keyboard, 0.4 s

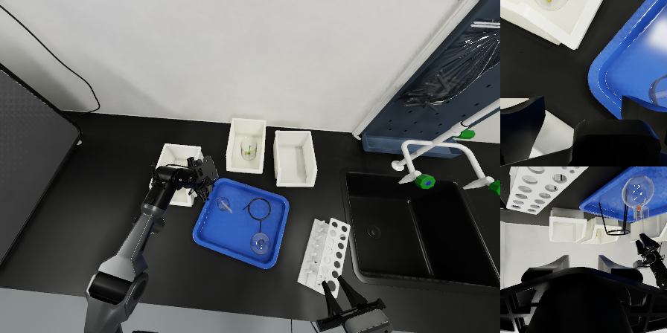R 221 557 -59, -23 42 88, -97 0 -25, 39. L -157 654 282, 32 86 39, 39 25 -88, 73. Camera 776, 1 89 45, 100 -1 0

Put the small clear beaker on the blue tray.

L> a1 r2 w12 l1
